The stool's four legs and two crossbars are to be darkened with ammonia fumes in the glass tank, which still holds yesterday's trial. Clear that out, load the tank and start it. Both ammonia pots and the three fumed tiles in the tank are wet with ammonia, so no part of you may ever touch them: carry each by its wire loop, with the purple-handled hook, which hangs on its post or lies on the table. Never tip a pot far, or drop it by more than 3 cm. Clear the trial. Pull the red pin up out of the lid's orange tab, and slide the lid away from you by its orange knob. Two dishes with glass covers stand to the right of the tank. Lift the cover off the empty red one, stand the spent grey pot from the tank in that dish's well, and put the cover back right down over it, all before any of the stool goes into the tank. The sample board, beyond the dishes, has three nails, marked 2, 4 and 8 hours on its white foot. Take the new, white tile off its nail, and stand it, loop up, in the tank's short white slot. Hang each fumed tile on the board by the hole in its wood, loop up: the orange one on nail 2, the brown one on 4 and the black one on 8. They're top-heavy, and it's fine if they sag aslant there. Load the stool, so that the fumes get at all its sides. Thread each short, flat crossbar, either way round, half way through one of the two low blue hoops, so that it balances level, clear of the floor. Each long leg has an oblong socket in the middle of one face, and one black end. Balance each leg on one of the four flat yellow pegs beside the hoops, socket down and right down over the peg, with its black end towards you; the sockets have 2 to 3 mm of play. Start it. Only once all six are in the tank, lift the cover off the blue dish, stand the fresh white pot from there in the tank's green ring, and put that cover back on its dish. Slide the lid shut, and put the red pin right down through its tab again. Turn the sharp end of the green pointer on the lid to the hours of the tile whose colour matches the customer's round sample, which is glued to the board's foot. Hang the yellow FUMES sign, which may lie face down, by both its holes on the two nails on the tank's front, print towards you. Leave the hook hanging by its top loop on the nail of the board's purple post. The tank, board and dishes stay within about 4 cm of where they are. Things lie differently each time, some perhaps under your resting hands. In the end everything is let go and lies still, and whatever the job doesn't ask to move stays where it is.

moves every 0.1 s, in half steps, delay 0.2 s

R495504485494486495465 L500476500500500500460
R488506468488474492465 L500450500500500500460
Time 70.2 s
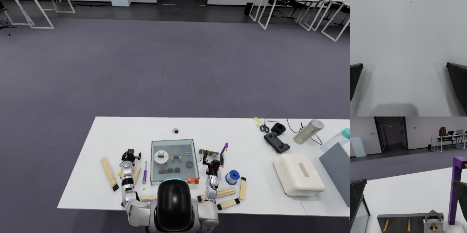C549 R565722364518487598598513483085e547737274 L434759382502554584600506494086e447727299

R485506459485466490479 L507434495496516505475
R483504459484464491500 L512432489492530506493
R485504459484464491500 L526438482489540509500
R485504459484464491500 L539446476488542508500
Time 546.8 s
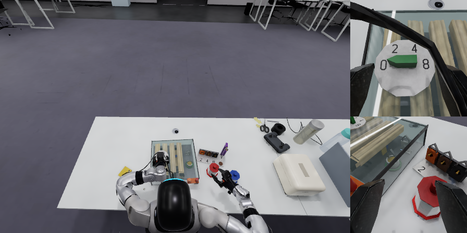C549 R563724335449539577584500555049e582684258 L485730360495558582600500506062e443708313

hold
hold
L499512507
L497524516
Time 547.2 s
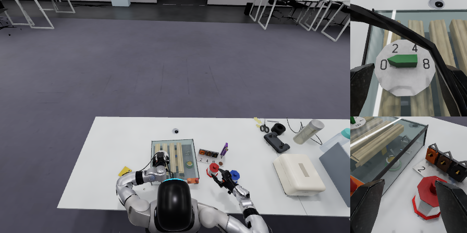C549 R563724335449539577584500555049e582684258 L485730360495558582600500506062e443708313

L497522513
L498522512
L500522513
L497526513
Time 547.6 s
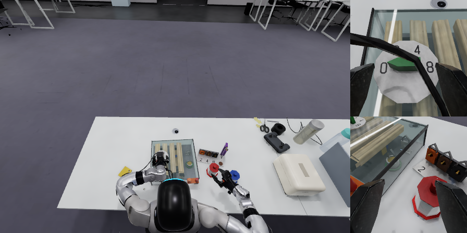C549 R563724335449539577584500555049e582684258 L484732362495557582600501506062e443709312

L499518507
L500514506
L500514506
L499518507
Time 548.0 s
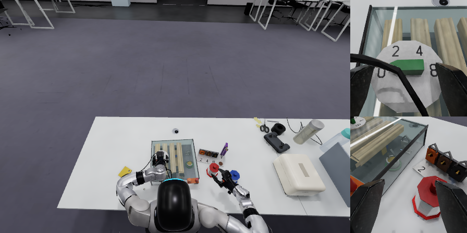C549 R563724335449539577584500555049e582684258 L484735364495557582600501506062e443710312

L499518507
L499518507
L499512504
L500508500
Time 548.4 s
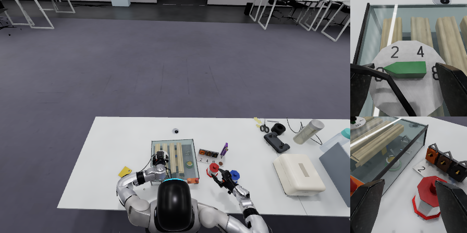C549 R563724335449539577584500555049e582684258 L483738366495557582600501506062e443711312

L501506498
L501504498
L501504498
L503504497
L501504498
hold
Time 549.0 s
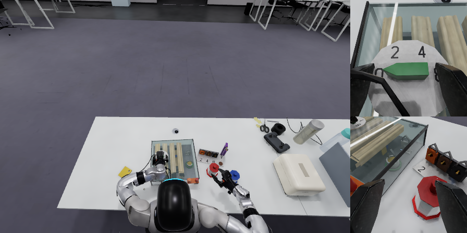C549 R563724335449539577584500555049e582684258 L483739366495557582600501506062e443711311

hold
hold
L500500500500500500460
L500500500500500500460
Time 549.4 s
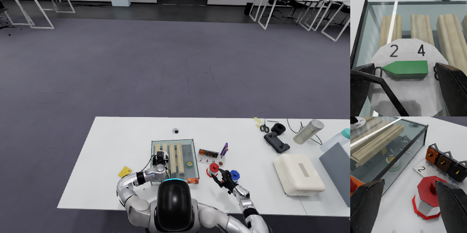C549 R563724335449539577584500555049e582684258 L483739366495557582600500506062e443711311

L500500500500500500460
L500500500500500500460
L500500500500500500460
L500500500500500500460
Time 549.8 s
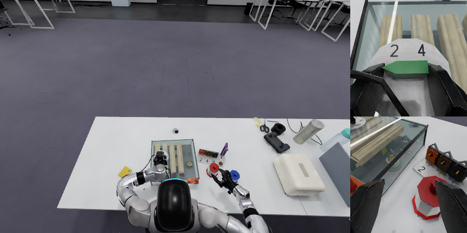C549 R563724335449539577584500555049e582684258 L483739366495557582600501506041e443711311

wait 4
L502500501500516500490
L502500501500530500490
L504500498500540500490
L505500497497540500490
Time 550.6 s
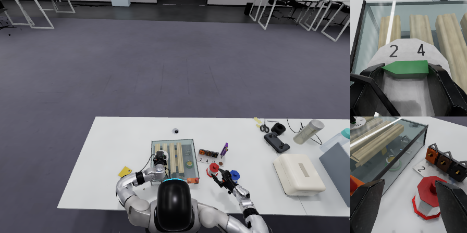C549 R563724335449539577584500555049e582684258 L483739366500557582600500500041e442710311

L507500498499542502490
L506500500499542502490
L504500498499542502490
L506500500499544502490
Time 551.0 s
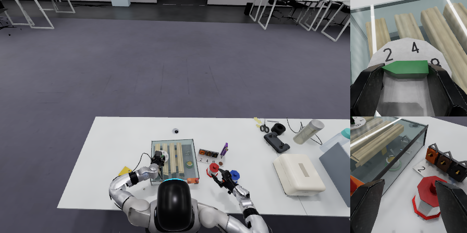C549 R563724335449539577584500555049e582684258 L484739366520557579597500476041e436705307

L504500498499544502490
L503500500500542500490
L503500500500542500490e494492492
L503500500499542502490
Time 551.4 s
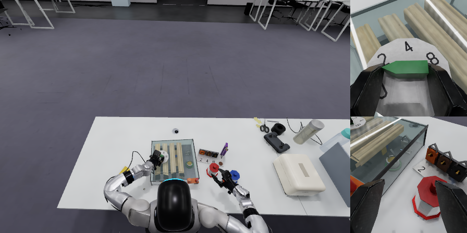C549 R563724335449539577584500555049e582684258 L484739366540558572588500452041e432701304

L503500500499542502490
L504500498499542502490
L504500498500542500490
L504500498500542500490
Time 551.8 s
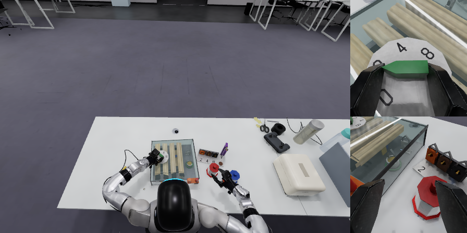C549 R563724335449539577584500555049e582684258 L485739366556558559572500431041e432699304

L504500498500542500490
L504500498500542500490
L504500498500542500490
L504498498500542500490
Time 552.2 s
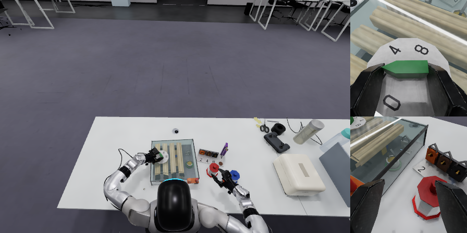C549 R563724335449539577584500555049e582684258 L485739366569558543552500415041e433699306

L504498498498542499490
L503498497498542499490
L501498498500542500490
L503498497498542499490
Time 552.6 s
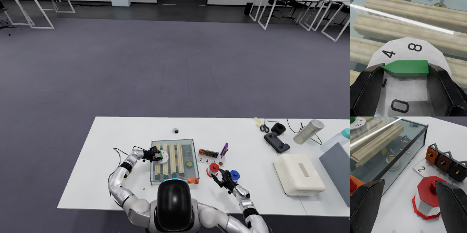C549 R563724335449539577584500555049e582684258 L485739366578558524529500404041e438700311

L500498497498528499490
L498498499498512499490
L503498497
L503498497
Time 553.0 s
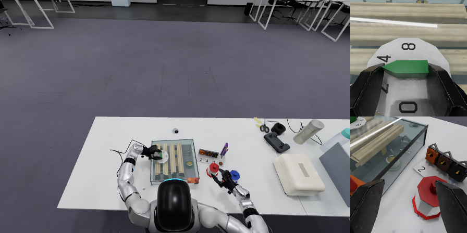C549 R563724335449539577584500555049e582684258 L485739366581558507508500400041e446702317

L503498497
L504498498
L504498498
hold
hold
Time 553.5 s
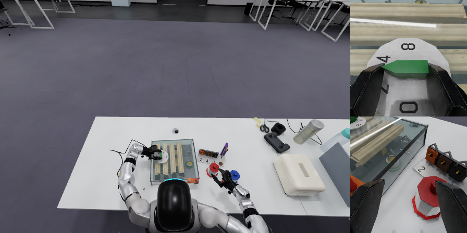C549 R563724335449539577584500555049e582684258 L486739366581558506507500400041e446702318

hold
hold
hold
hold
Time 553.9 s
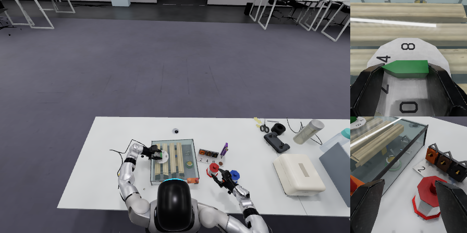C549 R563724335449539577584500555049e582684258 L486739366581558506507500400041e446702318

hold
L501498498501500498522
L501498498501500498522
L502498501503500500519
L489500509503494503500
L489500509503496503500
L492502506
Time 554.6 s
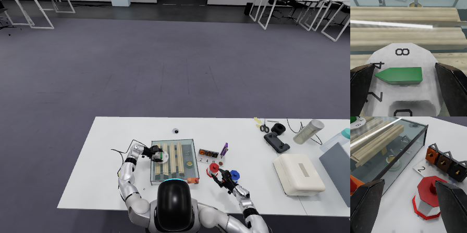C549 R563724335449539577584500555049e582684258 L487739364582557503505498400062e446702318

L495500503
hold
hold
L500500500500492500500
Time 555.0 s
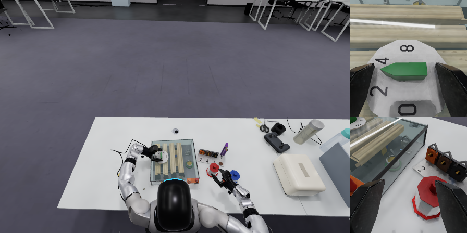C549 R563724335449539577584500555049e582684258 L486739365582557505507499400062e446702317

L500500500500484500500
L503500497498480499500
L510500495498480496500
L508500497498472496500
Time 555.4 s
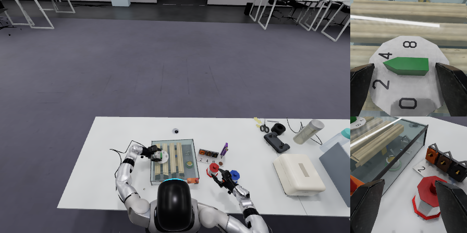C549 R563724335449539577584500555049e582684258 L485739366580559511513500401062e443701315

L508500497500464497500
L510496495500460497500
L511494496498460496500
L510494498498458496500
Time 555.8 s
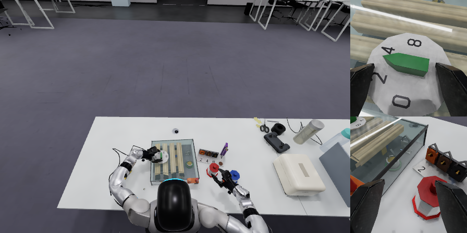C549 R563724335449539577584500555049e582684258 L484740366576559526532501405062e437700310

L507494498498458496500
L507496498500458497500
L506496500500458497500
L503494500500458497500
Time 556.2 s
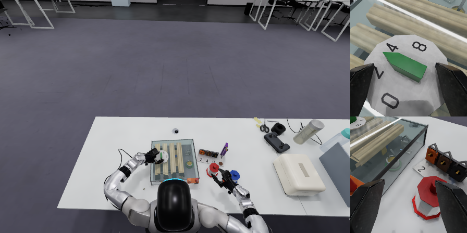C549 R563724335449539577584500555049e582684258 L485740365567559545556501417062e433699306

L500494500500456497500
L501496498500456497500
L501496498501458496500
L503496500501458496500
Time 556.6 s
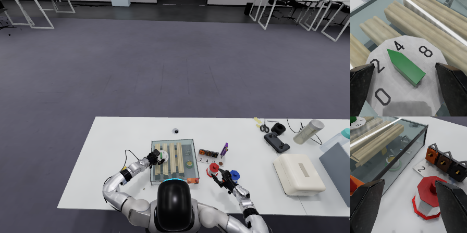C549 R563724335449539577584500555049e582684258 L485740366552559562576501435062e432700304

L500494500500458497500e515536505
L500494500500456497500e519538508
L497494500501456498500
L496494502501472498500
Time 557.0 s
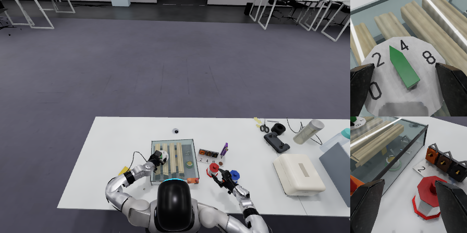C549 R563724335449539577584500555049e582684258 L485740366535558573590501457062e434704305

L497496500501488498500
L496496499
hold
hold
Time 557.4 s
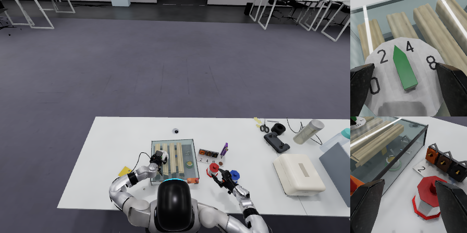C549 R563724335449539577584500555049e582684258 L485739366523558578596501471062e436708306

hold
L501498498500498497460
L500500500500498497460
L500500500501500498460
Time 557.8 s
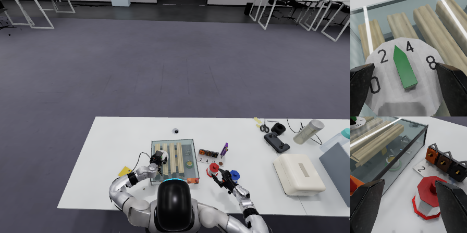C549 R563724335449539577584500555049e582684258 L485739366523558578596501471055e436708306

L503500500500500500471
L502500501500500500485
L503500500500502500489
L503500500500502500489
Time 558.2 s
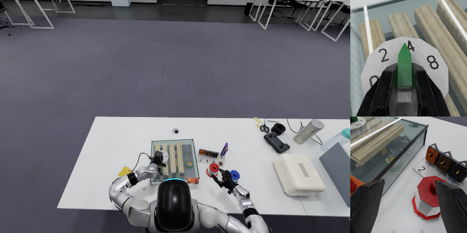C549 R563724335449539577584500555049e582684258 L485739366523558578596500472012e436708306

L502500501500502500489
hold
hold
hold
hold
